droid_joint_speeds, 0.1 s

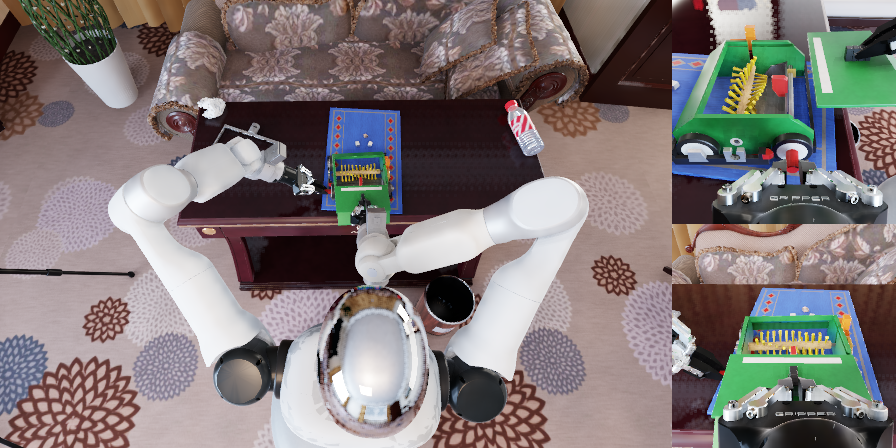R joints -118 -71 84 130 142 32 67, 488 -6 101, 84 11 -53, 11 -99 -2, 8. L joints 123 56 -52 -81 -92 -15 48, 555 108 33, 10 -74 -67, -99 -13 -1, 14. Camera -84 43 1054, 46 2 -89, 6 -100 1

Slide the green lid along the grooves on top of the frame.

[-0.19, 0.06, 0.03, -0.04, -0.16, -0.04, 0.07, 1.00, 0.00, 0.00, 0.00, 0.00, 0.00, 0.00, 0.00, 1.00]
